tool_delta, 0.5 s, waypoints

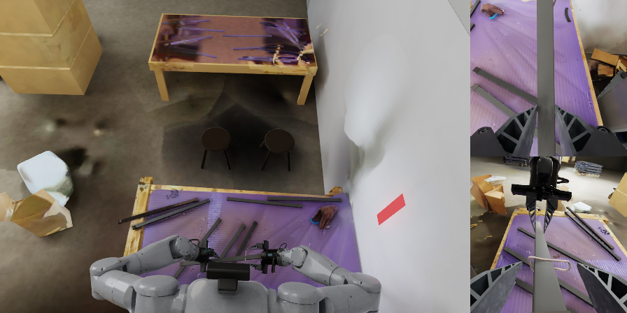R 97 1358 332, -86 48 16, 10 -14 99, 59. L -53 1425 330, 67 74 -1, -2 0 -100, 20. Camera 1643, 2 84 55, 100 -3 0

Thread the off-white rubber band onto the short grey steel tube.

R525506466500500500523 L500500500500500500480
